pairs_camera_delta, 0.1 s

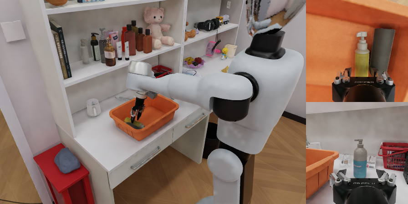R 113 -71 1543, -90 -6 44, 41 -48 77, 84. L -109 116 1312, -23 84 50, -54 32 -78, 55. Camera 835, 0 -85 -53

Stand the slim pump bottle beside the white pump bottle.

R: rotation rx=+0.0 ry=+0.0 rz=-0.1 grip=+1 | L: position x=-1 y=+6 z=+5 rotation rx=-0.1 ry=+0.3 rz=+0.3 grip=-2
